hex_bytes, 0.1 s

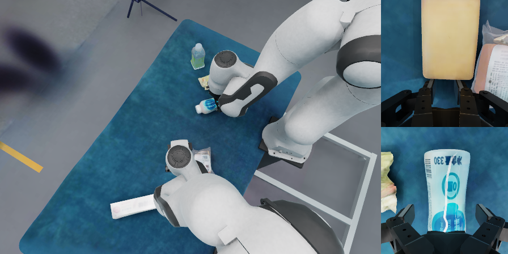R 115 928 417, 0 100 1, 34 1 -94, 85. L -30 953 110, 0 100 0, 100 0 9, 28. Camera 989, 0 95 30, 100 0 0

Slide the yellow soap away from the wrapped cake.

7E57AA7827EC7F38040008687DA802800800800ACF
